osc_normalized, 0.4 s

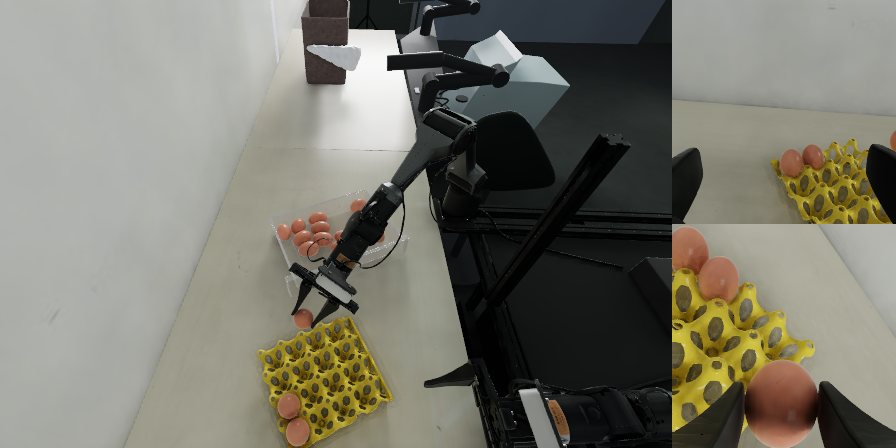R 406 105 115, 53 63 -57, 85 -39 36, 41. L 185 309 224, 99 8 -12, 9 -99 5, 98. Camera 330 399 736, 3 -66 -75, -100 -5 0

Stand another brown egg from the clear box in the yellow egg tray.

[0.068, 0.235, -0.044, 0.273, 0.077, 0.089, 0.29, 0.000, 0.000, 0.000, 0.000, 0.000, 0.000, -1.00]
